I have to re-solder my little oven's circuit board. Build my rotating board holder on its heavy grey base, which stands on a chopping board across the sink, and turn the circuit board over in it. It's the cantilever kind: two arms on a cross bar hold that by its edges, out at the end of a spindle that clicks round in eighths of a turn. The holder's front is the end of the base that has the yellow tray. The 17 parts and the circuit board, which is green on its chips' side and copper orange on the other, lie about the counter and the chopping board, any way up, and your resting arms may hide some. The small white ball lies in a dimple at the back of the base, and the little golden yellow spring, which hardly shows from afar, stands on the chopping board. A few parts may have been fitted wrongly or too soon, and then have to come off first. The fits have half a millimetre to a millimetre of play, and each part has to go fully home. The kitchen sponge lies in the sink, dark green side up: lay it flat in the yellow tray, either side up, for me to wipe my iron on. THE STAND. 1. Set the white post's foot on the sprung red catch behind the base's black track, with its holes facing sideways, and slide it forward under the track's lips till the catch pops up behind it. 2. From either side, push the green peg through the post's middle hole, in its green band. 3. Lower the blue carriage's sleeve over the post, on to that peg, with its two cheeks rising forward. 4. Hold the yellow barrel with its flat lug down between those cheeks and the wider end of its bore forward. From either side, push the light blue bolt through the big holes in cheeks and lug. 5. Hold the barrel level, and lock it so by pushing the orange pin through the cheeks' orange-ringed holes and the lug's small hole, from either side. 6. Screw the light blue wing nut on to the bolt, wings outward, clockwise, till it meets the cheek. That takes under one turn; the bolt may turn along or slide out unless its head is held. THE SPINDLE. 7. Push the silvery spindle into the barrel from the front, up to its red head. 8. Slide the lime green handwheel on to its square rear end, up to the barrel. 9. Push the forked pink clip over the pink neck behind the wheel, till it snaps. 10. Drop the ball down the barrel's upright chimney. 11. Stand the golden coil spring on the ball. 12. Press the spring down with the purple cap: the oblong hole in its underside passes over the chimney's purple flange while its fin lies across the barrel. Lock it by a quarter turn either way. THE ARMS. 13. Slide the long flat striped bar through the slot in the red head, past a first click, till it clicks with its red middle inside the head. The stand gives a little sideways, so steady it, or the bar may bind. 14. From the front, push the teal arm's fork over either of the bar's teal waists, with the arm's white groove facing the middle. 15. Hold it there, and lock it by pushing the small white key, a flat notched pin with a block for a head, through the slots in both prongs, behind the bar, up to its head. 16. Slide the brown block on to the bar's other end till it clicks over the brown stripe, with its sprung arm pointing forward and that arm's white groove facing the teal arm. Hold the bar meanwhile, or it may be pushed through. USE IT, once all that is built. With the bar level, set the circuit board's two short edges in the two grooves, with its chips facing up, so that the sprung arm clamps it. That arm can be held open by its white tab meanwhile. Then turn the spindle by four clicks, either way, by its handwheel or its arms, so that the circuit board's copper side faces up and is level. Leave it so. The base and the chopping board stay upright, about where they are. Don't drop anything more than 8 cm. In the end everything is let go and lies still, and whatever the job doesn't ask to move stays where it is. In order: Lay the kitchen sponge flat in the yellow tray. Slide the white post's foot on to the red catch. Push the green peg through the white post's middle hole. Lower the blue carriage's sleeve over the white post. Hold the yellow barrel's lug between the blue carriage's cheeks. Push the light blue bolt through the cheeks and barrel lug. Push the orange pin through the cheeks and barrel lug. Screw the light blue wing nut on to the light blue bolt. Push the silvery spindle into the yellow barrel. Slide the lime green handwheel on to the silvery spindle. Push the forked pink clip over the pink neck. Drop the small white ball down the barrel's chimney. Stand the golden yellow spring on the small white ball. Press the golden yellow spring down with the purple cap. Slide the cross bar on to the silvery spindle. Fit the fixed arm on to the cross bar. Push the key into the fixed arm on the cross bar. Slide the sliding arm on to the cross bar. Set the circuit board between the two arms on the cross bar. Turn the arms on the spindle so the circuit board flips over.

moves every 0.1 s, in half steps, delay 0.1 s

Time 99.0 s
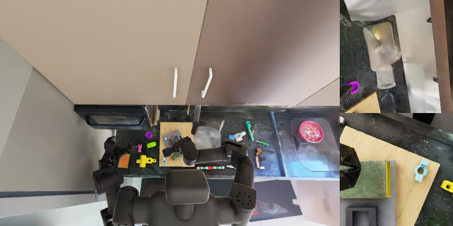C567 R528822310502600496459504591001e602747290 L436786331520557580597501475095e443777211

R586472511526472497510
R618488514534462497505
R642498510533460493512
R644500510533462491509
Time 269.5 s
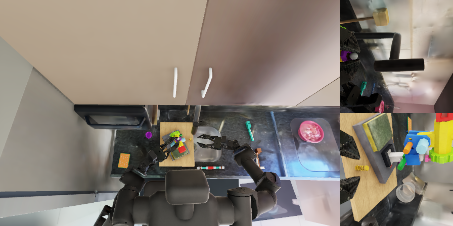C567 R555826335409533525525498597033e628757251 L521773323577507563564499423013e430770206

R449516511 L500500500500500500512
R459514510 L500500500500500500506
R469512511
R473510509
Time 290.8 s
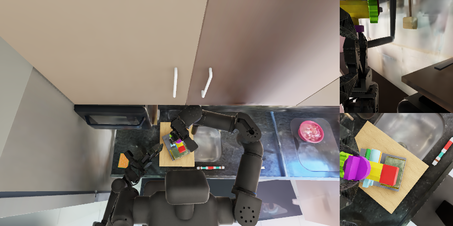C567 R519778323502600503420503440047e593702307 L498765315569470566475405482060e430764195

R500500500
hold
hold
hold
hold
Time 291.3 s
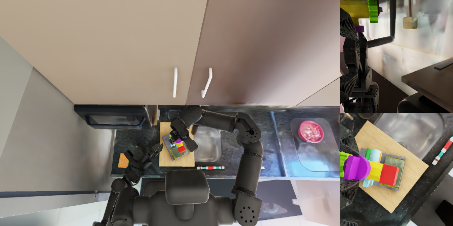C567 R519778324502600503420503440047e593702307 L498765315569470566475405482060e430764195

R500506500502522498490
R500506500502546496490
R504506500502554496490
R504508500502552496490
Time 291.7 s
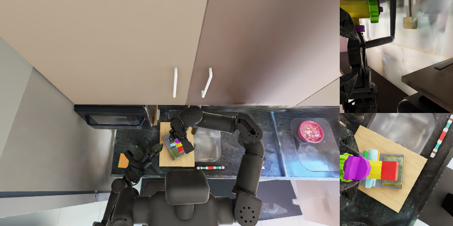C567 R519778324505600503408505462047e595702306 L498765315569470566475405482060e430764195

R506508499502552498490
R506506499502554498490
R506506497502554498490
R504506498502552498490
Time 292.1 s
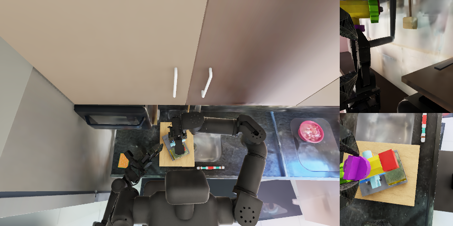C567 R519778324507600502400507501047e598702305 L498765315569470566475405482060e430764195

R506506497502552498490
R506506497502552498490
R504506496502552498490e488488503
R502506496502552498490e482486504
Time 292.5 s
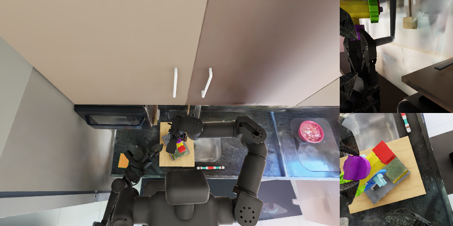C567 R520778324509600500408508539047e597701305 L498765315569470566475405482060e430764195

R504506496502552496490
R504506496502552496490
R502506496502552498490
R499506494502552498490
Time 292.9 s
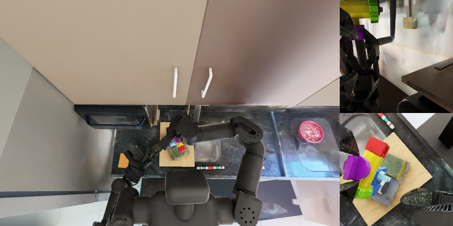C567 R521778324510599499430508571047e593700306 L498765315569470566475405482060e430764195

R499508494500530498490
R497508494498506500490
R500506498
R502506498
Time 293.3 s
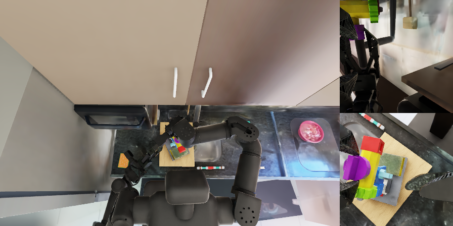C567 R521778323511599498440508579047e590701307 L498765315569470566475405482060e430764195

R502506498
R502506496
R502506496
R502506498
R502506498500502500514
R502506498500502500512
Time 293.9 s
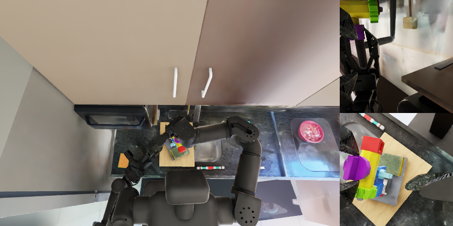C567 R521778324510599498440508580047e590701307 L498765315569470566475405482060e430764195

R502506496498500500510
hold
hold
hold
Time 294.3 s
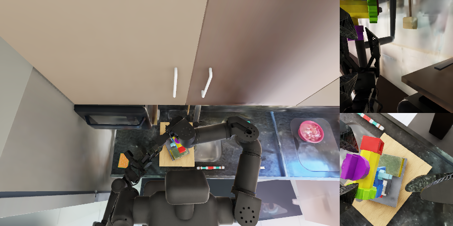C567 R521779323510599497440509580057e590700307 L498765315569470566475405482060e430764195

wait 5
R500486500
R498472502502500498500
R498456504504502500500
R496450502506502499500
R508464495e509462493
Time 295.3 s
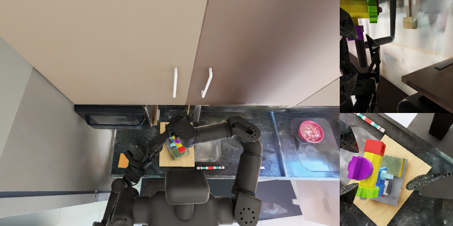C567 R521773323511599497441509580057e590698307 L498765315569470566475405482060e430764195

R517482490502498502500e521470490
R529492489502500504500
R533498485502500504500
R532502483501500506500
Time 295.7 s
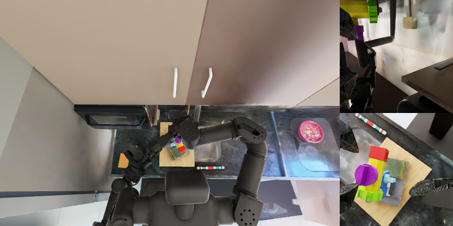C567 R525770320509600499441506580057e596694305 L498765315569470566475405482060e430764195

R530502483
R534504480501500506496
R534506478501500506500
R540508476499502508495
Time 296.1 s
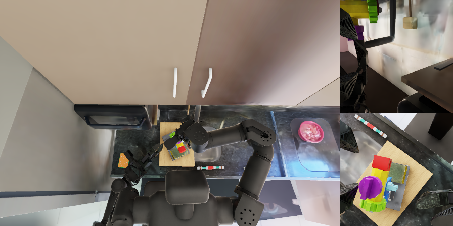C567 R532771316505600499440503580055e605696301 L498765315569470566475405482060e430764195

R544510475499502510500
R551514471497502510495
R555518468495502513500
R557520468495504515495
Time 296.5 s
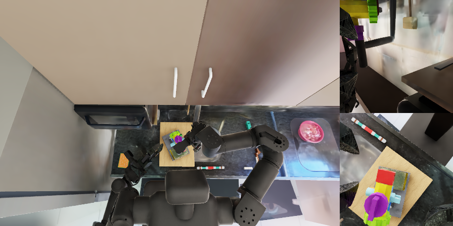C567 R541773311497600498440500580051e619700293 L498765315569470566475405482060e430764195

R559524468495506515500
R559530468494508517500
R561534468492510519500
R575552464488514525494
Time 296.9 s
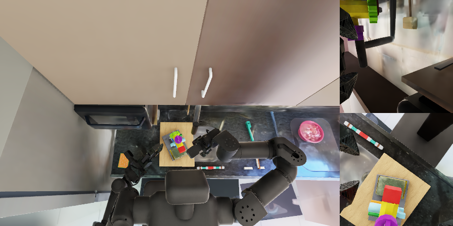C567 R551778305485599495444496582048e636705275 L498765315569470566475405482060e430764195

R586568459485518532494
R596588460479528534492
R599598466477532534494
R597608470475532535493
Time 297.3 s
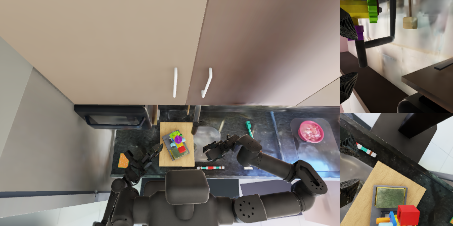C567 R566793299459590489456491589040e649709249 L498765315569470566475405482060e430764195

R594612472475532533495
R594612474477534530493
R594608474479532528494
R600602472482530522500
